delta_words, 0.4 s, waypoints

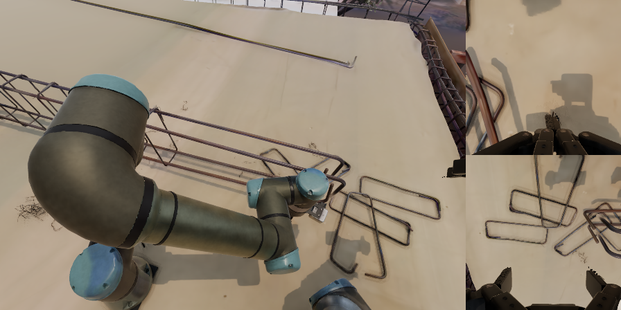R 498 382 239, 12 88 46, -96 -1 27, 87. L 203 755 315, 4 99 15, -52 15 -84, 2. Camera 800, 0 79 62, 100 0 0

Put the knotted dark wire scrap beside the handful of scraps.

L left 127 up 11 away 21 tipaway 3 ccw 7 tipleft 9 close 2
